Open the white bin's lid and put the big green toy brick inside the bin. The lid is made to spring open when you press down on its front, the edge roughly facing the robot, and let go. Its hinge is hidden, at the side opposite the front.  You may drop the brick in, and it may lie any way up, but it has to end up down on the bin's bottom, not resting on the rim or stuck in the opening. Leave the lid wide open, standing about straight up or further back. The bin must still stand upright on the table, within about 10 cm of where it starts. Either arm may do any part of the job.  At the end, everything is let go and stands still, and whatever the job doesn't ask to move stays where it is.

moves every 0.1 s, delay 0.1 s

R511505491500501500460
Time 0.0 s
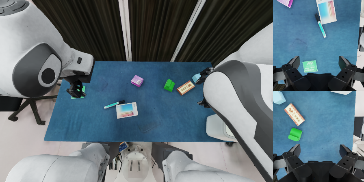C569 R567614290499600502492502400085e558531171 L442615300498600501493500400085e433531181

R523509483499503500460
R530512477499503501460
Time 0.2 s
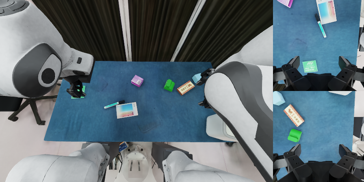C569 R568614290499600502491502400083e558531170 L442615300498600501493500400085e433531181

R518507486500502501460
R517507487500502500460
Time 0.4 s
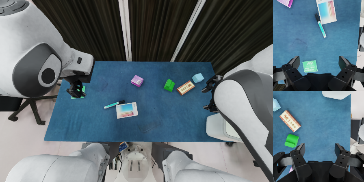C569 R575617284498600501488501401061e556533167 L442615300498600501493500400085e433531181

R522509483499502500460
R529512478499503500460
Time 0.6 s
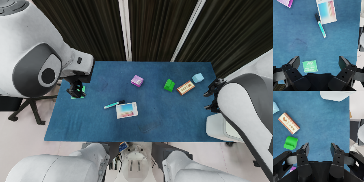C569 R579619281498600501486500401043e556534165 L442615300498600501493500400085e433531181

R518507486500502500461
R516506487500502500470
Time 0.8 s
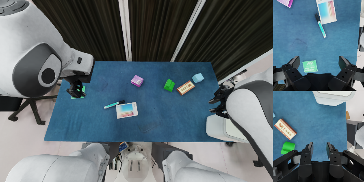C569 R584621277498600500484500401026e554535163 L442615300498600501493500400085e433531181

R522509483500502500478
R530512477499503501487
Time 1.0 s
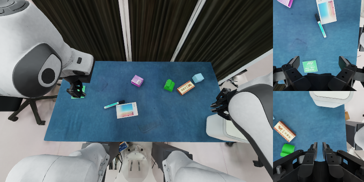C569 R587622274498600500483499402009e553536162 L442615300498600501493500400085e433531181

R518507486
R517507488500502500500
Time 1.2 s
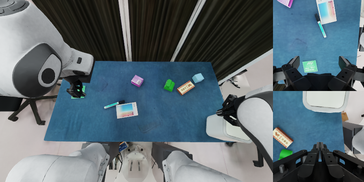C569 R593624270497600500480499402002e552537161 L442615300498600501493500400085e433531181

R522509484499503500500
R529512477499503500500
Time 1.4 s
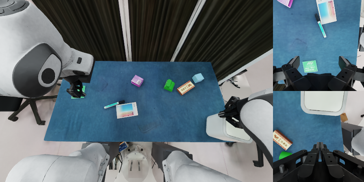C569 R597626268497600499479498402002e551537161 L442615300498600501493500400085e433531181

R519507486
R517507488500502500499
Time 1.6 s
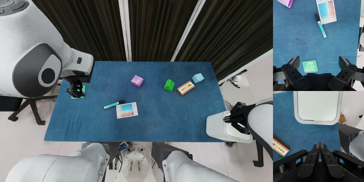C569 R602628263497600498477498403002e549538161 L442615300498600501493500400085e433531181

R522509484500503500499
R528512479499503500499
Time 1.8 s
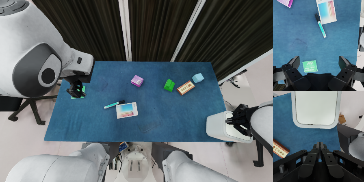C569 R604629262497600498476498403002e549538161 L442615300498600501493500400085e433531181

R519508486
R514506491499501500499
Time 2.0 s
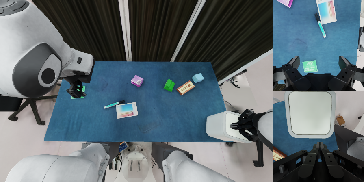C569 R611631256497600498473497404002e547537162 L442615300498600501493500400085e433531181

R514505491500502500499
R515506489
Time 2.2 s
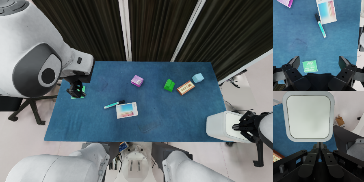C569 R613633255497600498472497404002e547537163 L442615300498600501493500400085e433531181

R512505492500501500499
R509504494
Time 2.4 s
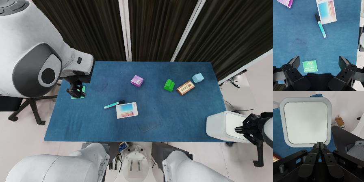C569 R616634252496600498471497404002e547536164 L442615300498600501493500400085e433531181

R508503495499501500499
R507502495e506499500
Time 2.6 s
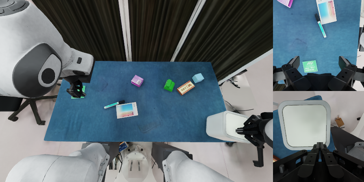C569 R618634251496600498470497405002e547536164 L442615300498600501493500400085e433531181

R506502496e506499499
R506503496
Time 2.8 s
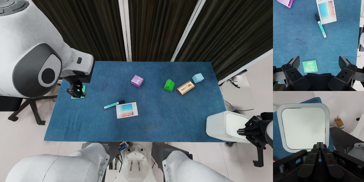C569 R619635250496600497470496405002e548536164 L442615300498600501493500400085e433531181

R506502496500501500499
R505502497
